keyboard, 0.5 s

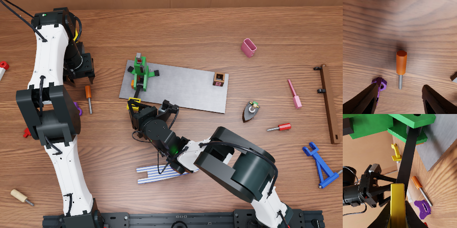R -118 830 315, -61 22 76, -6 95 -32, 11. L -277 837 397, 3 98 -17, 98 1 22, 48. Camera 912, 0 95 33, 100 0 0

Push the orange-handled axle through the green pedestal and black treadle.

R> x11 L> d1 f34 s4 k1 e1
